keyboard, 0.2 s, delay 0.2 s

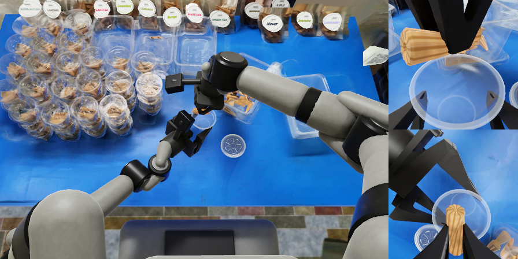R 37 758 395, -18 97 -14, 0 14 99, 12. L 38 828 390, 70 22 68, 70 -1 -72, 55. Camera 869, 2 91 41, 100 -2 0

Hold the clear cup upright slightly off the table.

R> x5 L> f1 x5
